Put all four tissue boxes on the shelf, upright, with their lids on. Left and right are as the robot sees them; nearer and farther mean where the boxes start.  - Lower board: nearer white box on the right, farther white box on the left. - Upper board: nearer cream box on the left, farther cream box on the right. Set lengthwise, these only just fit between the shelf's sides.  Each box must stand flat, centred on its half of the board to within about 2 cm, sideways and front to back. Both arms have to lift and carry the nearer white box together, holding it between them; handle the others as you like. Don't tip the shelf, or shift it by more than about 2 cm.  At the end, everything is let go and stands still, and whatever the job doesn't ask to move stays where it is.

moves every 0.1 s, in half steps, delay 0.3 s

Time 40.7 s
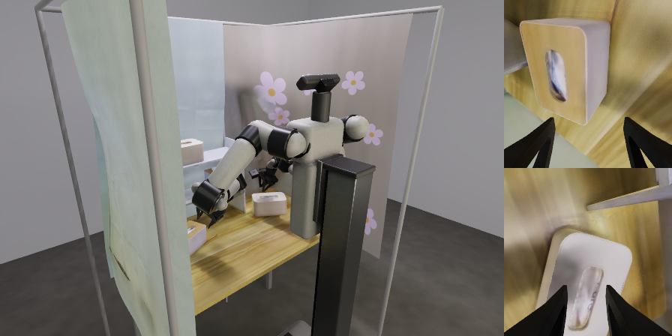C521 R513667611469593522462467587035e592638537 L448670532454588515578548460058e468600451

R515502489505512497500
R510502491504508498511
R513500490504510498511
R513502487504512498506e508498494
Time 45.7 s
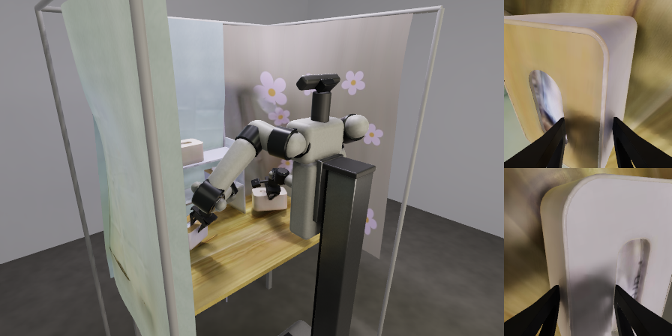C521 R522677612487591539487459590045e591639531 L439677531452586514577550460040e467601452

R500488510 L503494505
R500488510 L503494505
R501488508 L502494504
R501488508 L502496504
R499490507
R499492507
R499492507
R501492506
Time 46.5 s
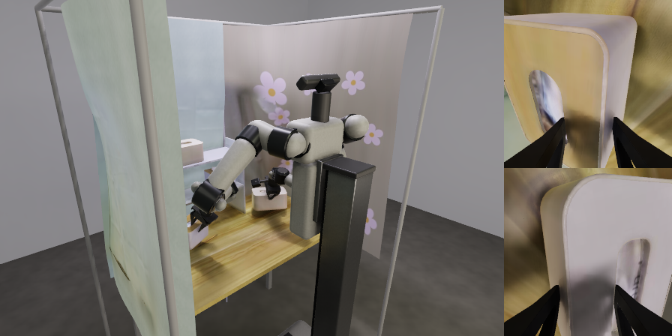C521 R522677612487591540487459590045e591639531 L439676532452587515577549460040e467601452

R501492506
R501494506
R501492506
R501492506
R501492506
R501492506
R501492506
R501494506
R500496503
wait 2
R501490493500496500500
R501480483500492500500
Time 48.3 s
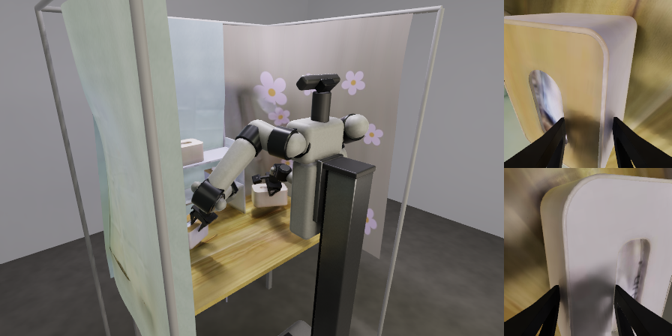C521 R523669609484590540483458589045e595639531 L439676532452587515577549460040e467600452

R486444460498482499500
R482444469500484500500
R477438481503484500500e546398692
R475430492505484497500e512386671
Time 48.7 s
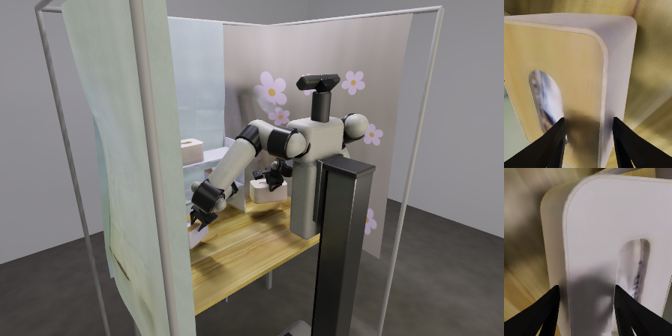C521 R521659600480591537472458586045e601636535 L439676532452587515577549460040e467600452

R485452503507492498500
R482456503507492498500 Le493490505
R477458484500488497500 Le492490506
R469432490503486500500 L490498500
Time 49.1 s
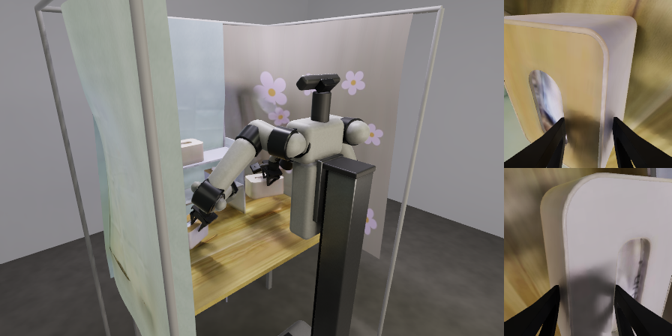C521 R516648594476591535463458583045e607619565 L439676532452587515577549460040e467600452

R475442511507494504500 L485498496
R477454499504492501500 L488500498
R475458480500488497500e468430538 L488500498
R466436482503486500500e460418539 L488498498
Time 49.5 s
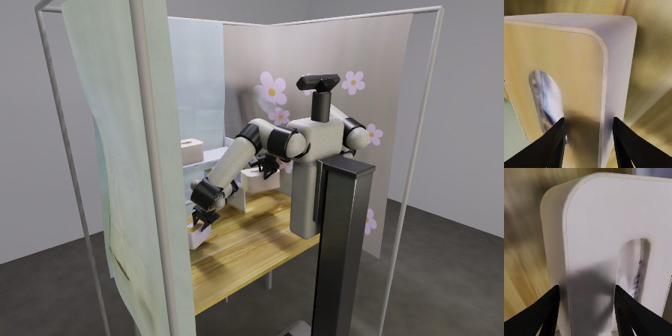C521 R512638591473591533457458580045e603602580 L442676532455588515579547459040e466599453

R472446503507494504500 L490498500
R471452494505492504500 L490498500
R471452479500488500500 L491500498
R464440475500486500500 L491500498
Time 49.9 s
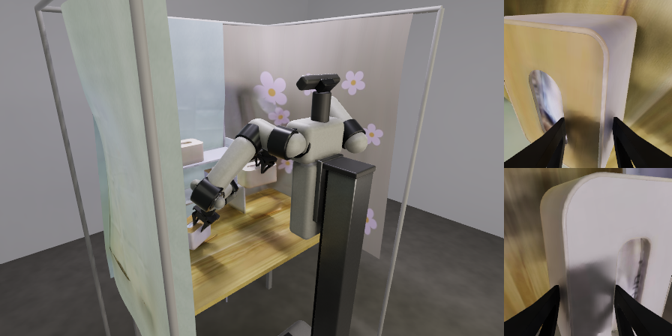C521 R508629587472591531450459576045e597589586 L442676532455588514579547459040e466599453

R472454487500492503500 L491500498
R473456488500492503500 L491500498
R471452481498488499500 L491500498e495490506
R460434480502486501500 L491500498e493490505
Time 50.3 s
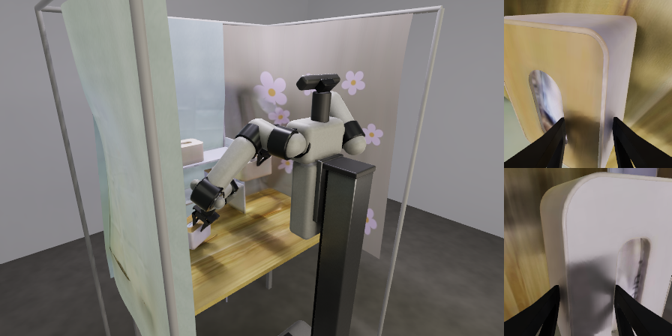C521 R502619584470591530445458572045e592580589 L442676532455588515578547459039e466599453

R450426485503486503500 L501464508497510503500
R448432488502486501500 L510430519495520503500
R452446499502490501500 L507412529499522502500
R458462504502492501500 L493412533503520505500
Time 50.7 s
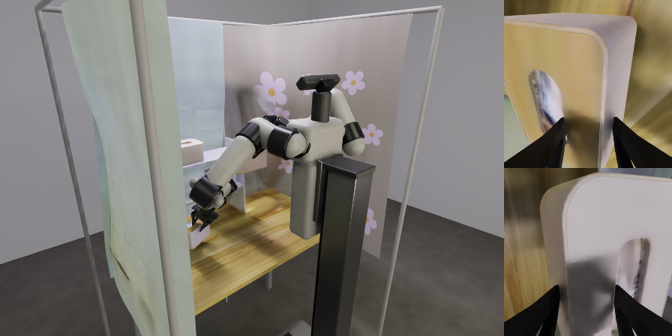C521 R497609580467591526440459569045e587573591 L441676532454588514578547459039e465596454

R464472506500494500500 L496426523502518504500
R463478513e477478499 L509434523500520500500
R459480521e476476498 L507430529500520500500e491430505
R461480525 L500432528502518504500e494434508
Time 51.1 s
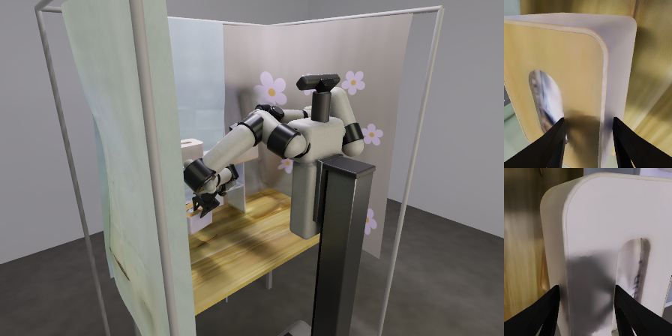C521 R488599580465590524436458564045e580567591 L443660537455587520571548448039e461584455

R455486535502502501500 L491434536502516504500
R450496544 L490440541500516503500
R448502553500506500500 L480454549502514501500
R448506550499506502500e467488493 L471468551502510501500
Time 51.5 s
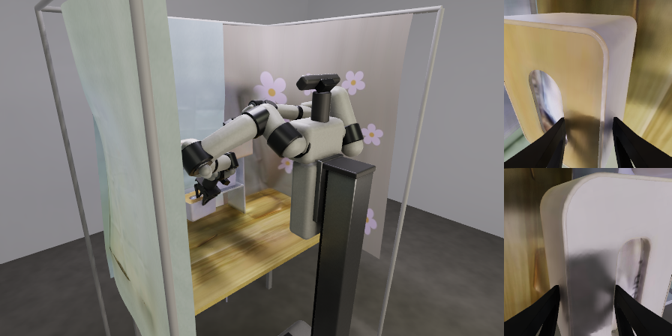C521 R482596583465591524435458564045e577564591 L445649541458587525564548440039e459573455

R464506527e480478496 L479488532
R465494533500504503500 L477492541
R453494544 L467500553e492510540
R463498535 L470498543e494504532
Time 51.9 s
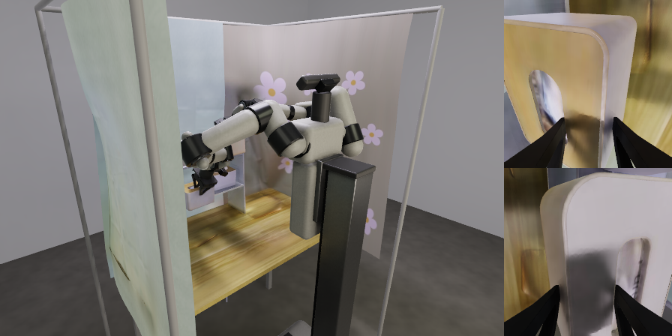C521 R472597594467591525438459567045e570565590 L441641549461588528558547434039e458567458

R471506525499504502500e477492494 L481498536
R461508528e469490490 L482510537
R470512524502502501500 L484520526
R481514513 L489518517
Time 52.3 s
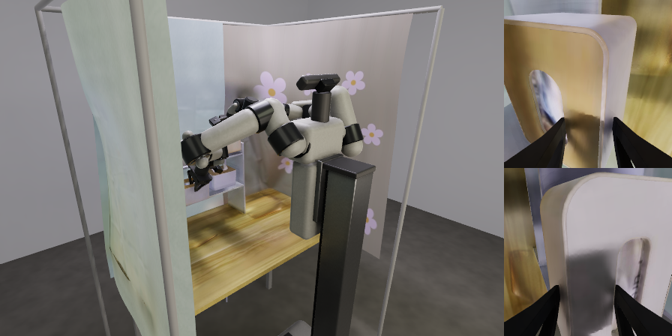C521 R466597602467591527440458568045e566564589 L435640557459587529557549434039e457569464

R489516501 L498518509
R493516499 L498514506
R497510503500502500520 L497510503500502500515
R497508503500502500520 L496506502500502500515
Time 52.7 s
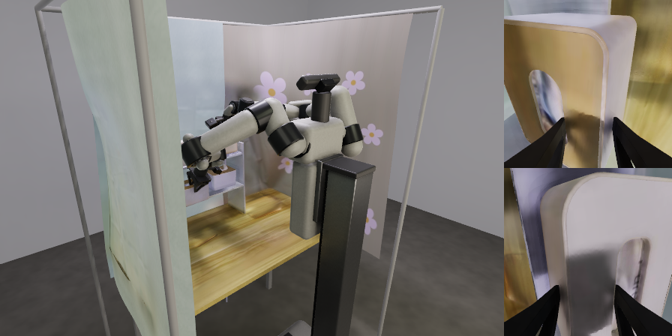C521 R462599605468591527441458569045e562564588 L434643560461587529558548434039e457571467

R497504503500500500513 L496504502500500500510
R499504502 L496502499
R503494500 L501496496
R507486498 L508488491
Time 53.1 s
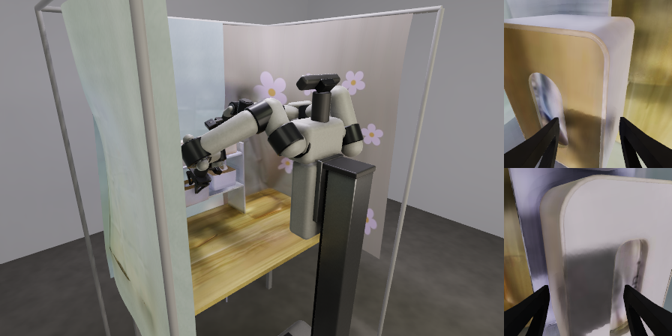C521 R461600605467590527441457568063e562564588 L434644561461587529557548433051e457572467

R518472484 L525484479503502503494
R530466473 L531482466506502505494
R541472464 L534500458507502504488
R550490453e533464504 L532512459510500503488
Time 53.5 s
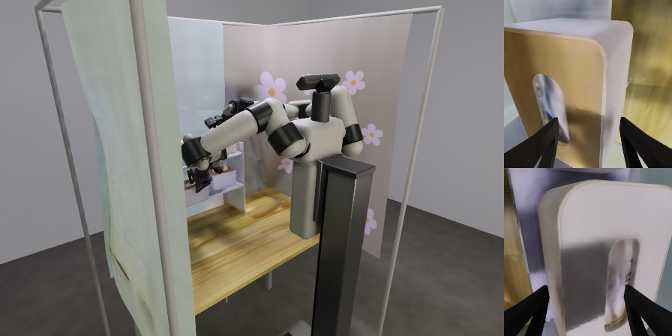C521 R461597604466590528441456567063e562563588 L435642561461587531556549434051e457571466

R547502456495502496500e530468501 L530524457509500502488
R545494462 L524538468510502503488
R546492457 L514546477518502507488
R533500470 L513542482510502503488
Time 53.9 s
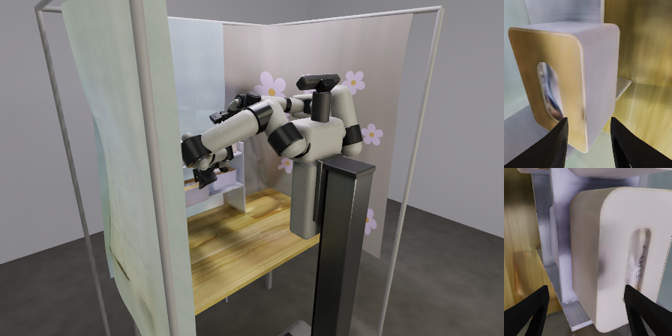C521 R469591595466590527440457567063e567557589 L441638556457581539552558437034e458569459

R521506484 L503546497510502503491
R522508489 L486546520519504508495
R515508489 L472544524513502506500e501536514
R505508497 L480542525504502498500e498526522
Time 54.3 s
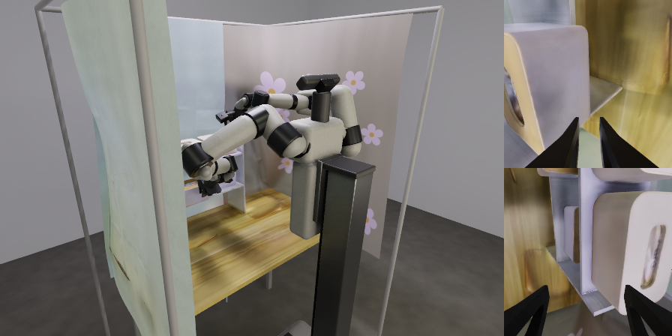C521 R475588588465589528441455567063e571552589 L445646552455576546550565442015e459574455

R504510501 L475512539
R504510501 L467496546
R504510501e504492498 L467500543
R503510503e504492498 L468506541
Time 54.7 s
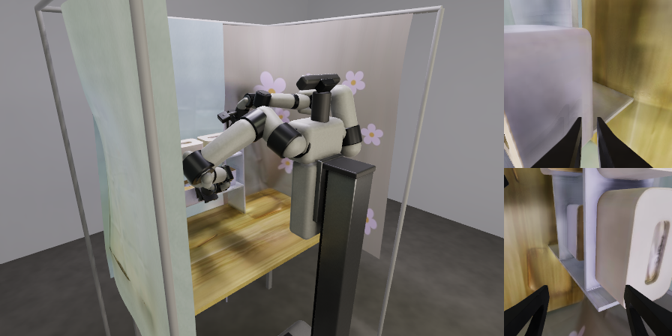C521 R477588586465589529441455567063e572552589 L440653556453571553546571446013e460580457

R502506504 L470504540
R502508507 L471504538
R503508505 L481502526
R503508505 L491504514
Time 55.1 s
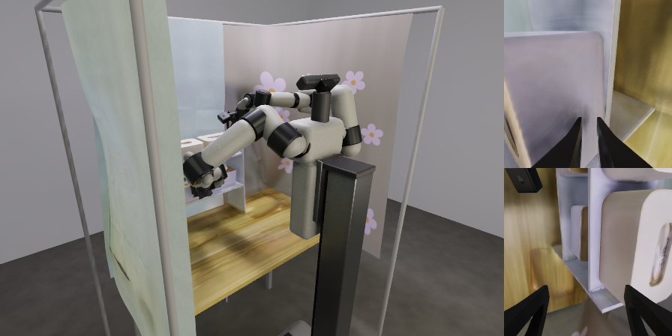C521 R477589585466590527440457568063e573550589 L433653565453570554546571447012e459583462

R502508504 L504504498
R502508504 L511506486
R500508503 L524504468
R500508503 L527502458
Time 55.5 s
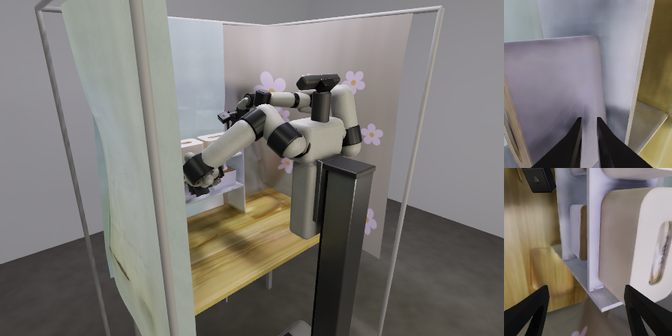C521 R478589586466590527441457568063e573550589 L430653569453570554546572448012e459584465

R500508503 L523504457
R500508503 L519510464e505500473
R500508503 L516506472e504502477
R500506503 L510504475
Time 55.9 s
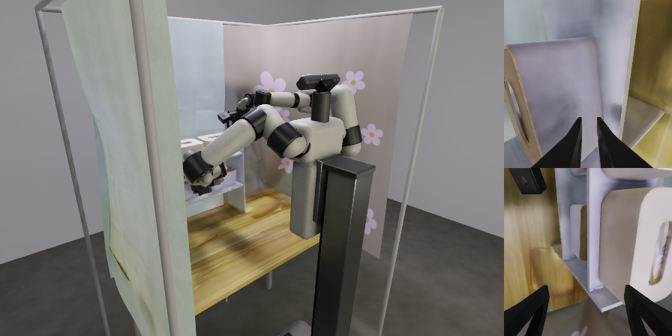C521 R478589586466590527441457568063e573550589 L434650566453569555545573448012e459582462

R502504501 L504500477
R503504500e504490498 L504500480
Re503488497 L504500483
L503500484
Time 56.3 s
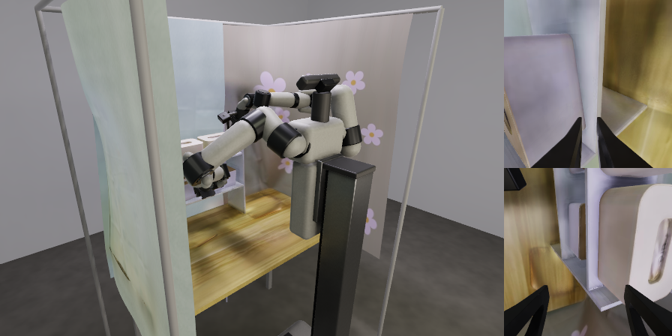C521 R478589587466590528441457568063e573550589 L437651560454570555546571447012e459581458

R499496504 L506502484
L507502485
L505506488
L504508493
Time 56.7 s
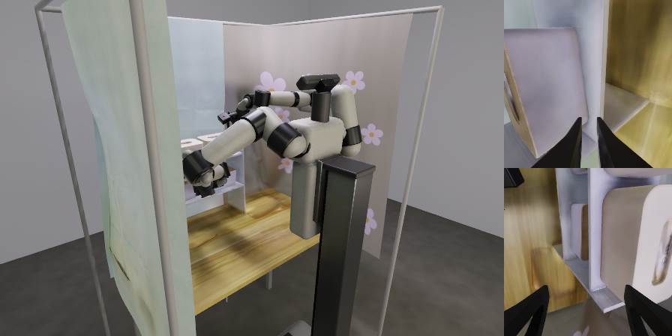C521 R478590586466590527441457569063e573549588 L437648558453569555545572448012e459579456

L502508494
L502508494
L502508494
L502508494
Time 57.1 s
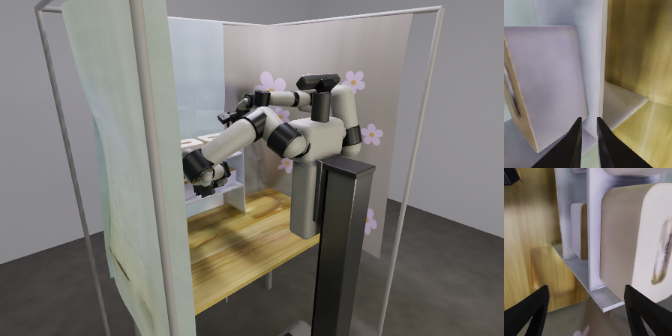C521 R478589586466590528441457569063e573549588 L438648558453569555545573448012e459578455

L502508494
L503504497
hold
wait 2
L504500495500500500510
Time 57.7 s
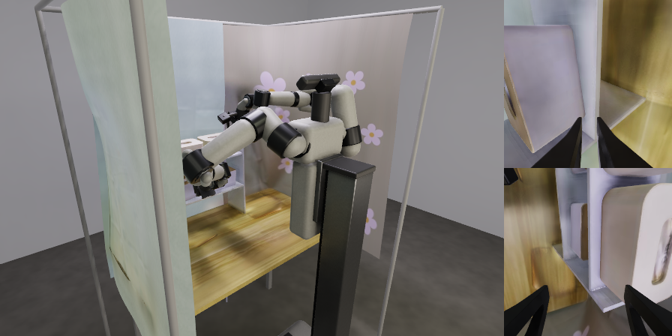C521 R478589586467590527441457569063e573549588 L438649557453569555545572447012e460578455

L509500489500500500510
L519498477500500500535
L524498471498500499531
L519500474498500499517
L512498479499500502532
L513498482499500502530
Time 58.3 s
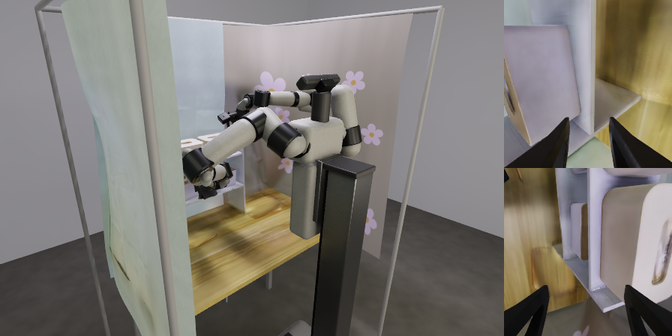C521 R478590586467590527441457569063e573549588 L441648554453569555545572447041e460577453

L513498485500500500518e500478500
L507498488e500476503
L499492492
L493486499
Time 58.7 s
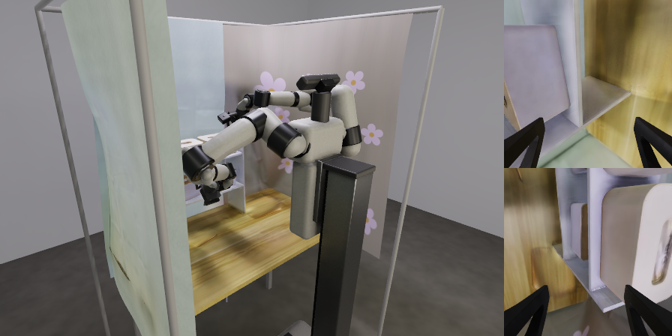C521 R478590586467590527441457569063e573549588 L445649549454570554546571447077e461575451

L499494494500500503511
L508496494502500501511
L505496494502500501506
L500498497e501486506
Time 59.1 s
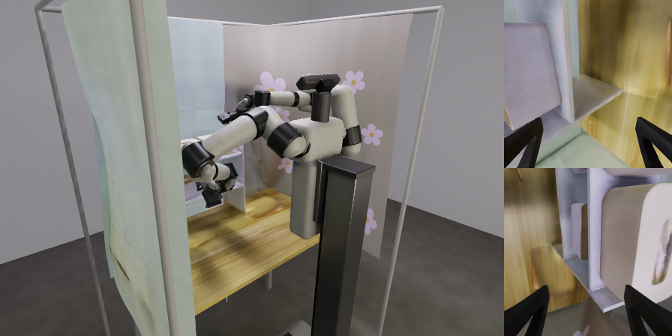C521 R478590586467590527441457569063e573549588 L447649547454571553547570447081e461572451

Le499486507
L491494505
L495490512
L496494507
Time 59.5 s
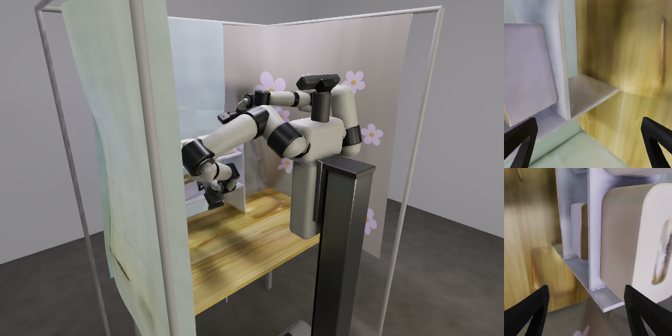C521 R478590586467590527441457569063e573549588 L448650544454571553547570446089e461570450

L496496507
L496496507
L496496507
L496496507
L496496507
L496496505
L497498503
hold
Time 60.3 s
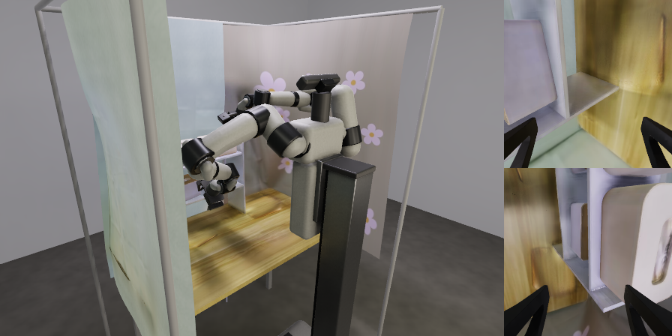C521 R478590586467590527441457569063e573549588 L448649544453571553547570446089e461570451

hold
hold
hold
hold
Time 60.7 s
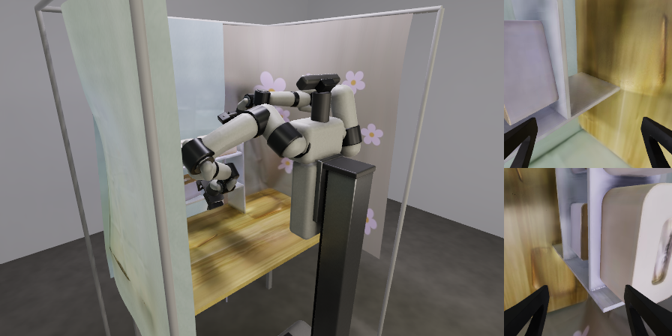C521 R478590586467590527441457569063e573549588 L448649545453571553547570447089e461570451

hold
hold
hold
hold
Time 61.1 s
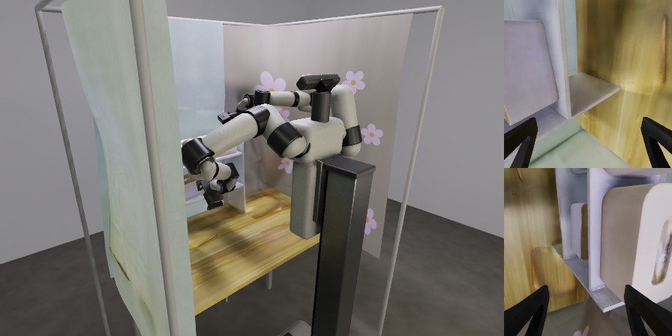C521 R478590586467590527441457569063e573549588 L448649545453571553547571447089e461570451

hold
hold
hold
hold
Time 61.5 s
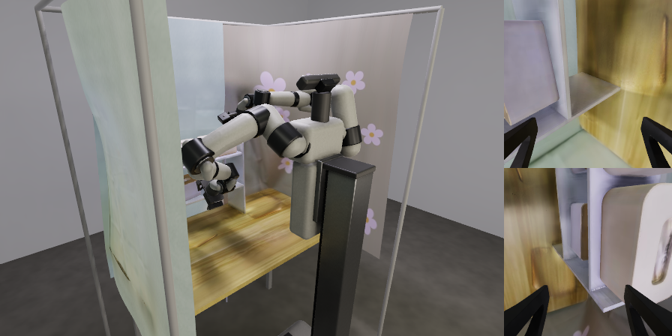C521 R478590586467590527441457569063e573549588 L448649545453571553547571447089e461570451

done
